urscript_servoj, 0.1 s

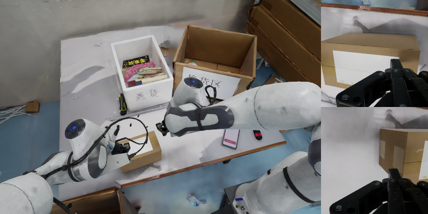R joints 22 -6 16 -147 30 147 7, 360 -68 173, -3 29 -96, -9 95 29, 1. L joints -29 -22 -7 -164 -31 149 -17, 300 136 175, 2 -29 -96, -7 95 -29, 0. Camera -38 62 1032, 53 -15 -84, -27 -96 0
servoj([0.3880, -0.1068, 0.2730, -2.5632, 0.5281, 2.5662, 0.1184]) # right
rq_move(253) # right
servoj([-0.5106, -0.3874, -0.1305, -2.8551, -0.5331, 2.6020, -0.2882]) # left
rq_move(255) # left

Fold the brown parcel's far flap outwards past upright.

servoj([0.3887, -0.0496, 0.2857, -2.5258, 0.4792, 2.5898, 0.1791]) # right
rq_move(255) # right
servoj([-0.5250, -0.3772, -0.1239, -2.8434, -0.5585, 2.6108, -0.2728]) # left
rq_move(254) # left
